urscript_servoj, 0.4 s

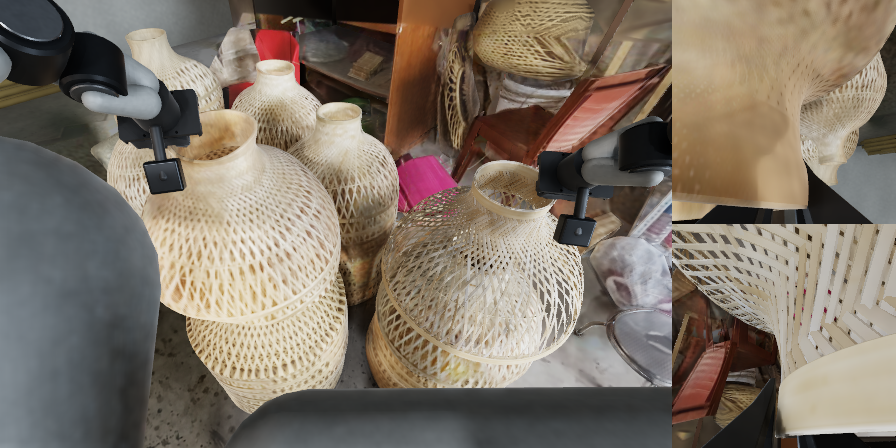R joints -37 87 -37 -125 -67 -30 -43, 516 -316 749, 57 -13 -82, 20 98 -1, 12. L joints -46 84 -31 -122 -54 -39 -52, 532 310 839, 57 14 -81, -23 97 1, 11. Torso joints 400. Base. Camera 63 61 1127, 70 0 -71, -1 -100 0
servoj([-0.6389, 1.5103, -0.6446, -2.1737, -1.1697, -0.5185, -0.7514]) # right
rq_move(222) # right
servoj([-0.8012, 1.4688, -0.5468, -2.1206, -0.9429, -0.6803, -0.9037]) # left
rq_move(224) # left
set_torso([0.400])
set_base([0.000, 0.000, 0.0000])

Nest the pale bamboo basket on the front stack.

servoj([-0.5216, 1.4356, -0.6739, -2.1254, -1.3109, -0.4458, -0.7210]) # right
rq_move(255) # right
servoj([-0.6140, 1.3884, -0.5977, -2.1249, -1.1820, -0.5593, -0.8289]) # left
rq_move(255) # left
set_base([0.000, 0.000, -0.0003])
